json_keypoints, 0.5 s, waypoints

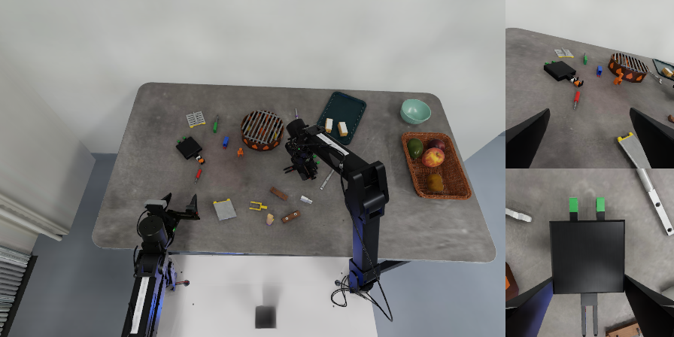R 409 -139 57, 18 -5 -98, -90 -41 -14, 76. L 242 264 128, 93 -21 -29, -14 -96 25, 88. Camera -126 47 979, 49 -1 -87, 1 -100 2
{"right": {"points": [387.3, -133.5, 175.3, 451.8, -119.2, 64.2, 365.5, -159.0, 50.4]}, "left": {"points": [129.9, 289.5, 163.1, 234.4, 212.5, 141.4, 249.3, 315.6, 114.6]}}

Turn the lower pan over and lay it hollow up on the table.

{"right": {"points": [357.7, -106.0, 185.1, 423.9, -48.1, 98.9, 374.4, -52.6, 75.4]}, "left": {"points": [155.2, 256.0, 198.5, 208.2, 141.0, 163.0, 277.3, 223.5, 161.9]}}
